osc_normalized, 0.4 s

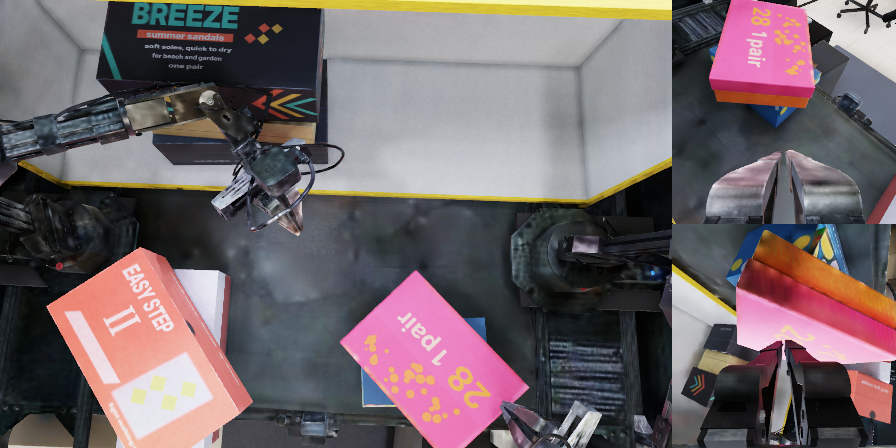R -257 -295 195, 51 56 -65, -85 45 -28, 0. L -2 33 264, -62 -51 -60, -70 70 13, 0. Camera -147 -29 989, 20 1 -98, 4 -100 0

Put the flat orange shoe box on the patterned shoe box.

[-0.123, -0.083, -0.104, 0.080, -0.048, -0.071, 1.00, -0.112, -0.166, -0.208, 0.042, 0.062, -0.015, 1.00]
